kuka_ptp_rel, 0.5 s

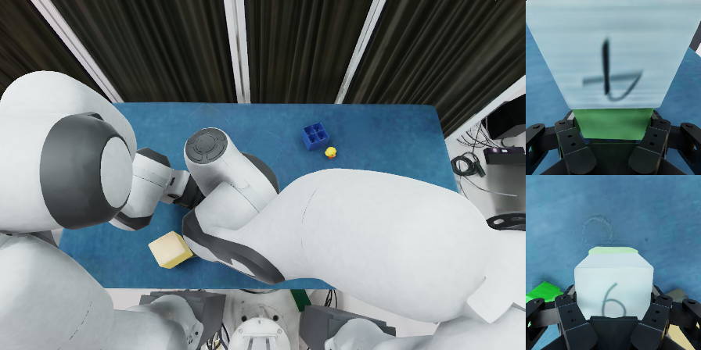R joints 29 7 21 -139 -5 145 107, 312 129 125, -1 0 -100, -99 14 1, 66. L joints 1 20 8 -151 -68 120 125, 315 149 31, -12 -80 -59, -99 14 0, 66. Camera 113 16 870, 36 4 -93, 11 -99 0

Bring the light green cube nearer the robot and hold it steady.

R: PTP_REL {A1 -0.37, A2 0.16, A3 0.41, A4 0.07, A5 -0.16, A6 0.10, A7 0.22}
R: GRIP(25.5)
L: PTP_REL {A1 -0.01, A2 -0.05, A3 0.06, A4 0.06, A5 0.11, A6 -0.06, A7 -0.12}
L: GRIP(25.5)
